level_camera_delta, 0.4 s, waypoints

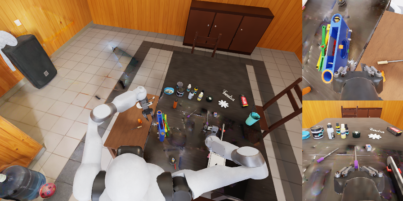R 514 1119 656, 24 53 81, 96 -1 -28, 13. L 19 1085 671, 27 94 -20, -95 22 -23, 35. Camera 1162, 2 77 63, 100 -2 0

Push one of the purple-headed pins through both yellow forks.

R399435551502459491487 L503500501500500500501
